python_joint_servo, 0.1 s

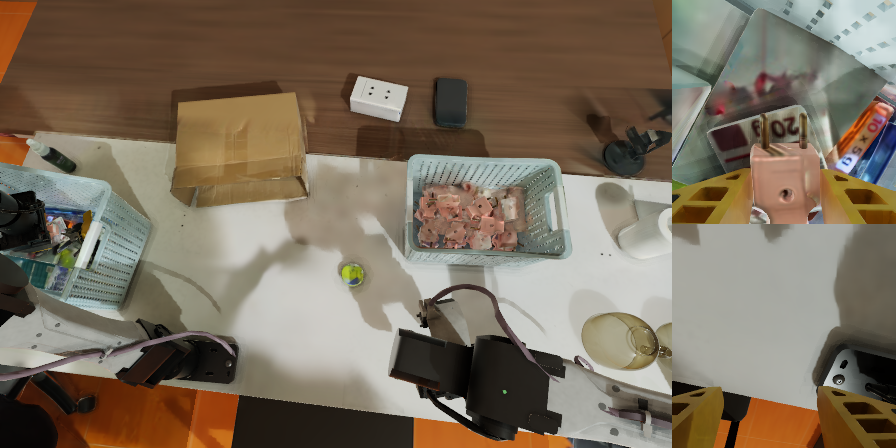R joints 79 67 47 -71 0 64, 29 -148 98, -1 -1 -100, 27 -96 1, 49. L joints 52 108 73 -41 -10 -62, 215 641 48, -1 30 -95, 90 41 12, 32. Camera 53 0 719, 31 6 -95, 8 -100 -4
right.servo_j([1.380, 1.167, 0.825, -1.245, 0.002, 1.117])
right.gripper.move(0.049)
left.servo_j([0.915, 1.887, 1.266, -0.713, -0.176, -1.074])
left.gripper.move(0.032)

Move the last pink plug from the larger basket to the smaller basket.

right.gripper.move(0.050)
left.servo_j([0.916, 1.888, 1.269, -0.719, -0.169, -1.074])
left.gripper.move(0.000)
